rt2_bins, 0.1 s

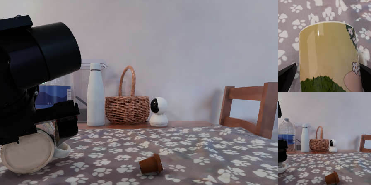R 258 -127 38, 73 21 -65, 40 -90 15, 86. Camera -51 -313 131, 100 0 0, 0 -100 -1

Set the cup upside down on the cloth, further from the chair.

0 128 128 128 130 125 129 3
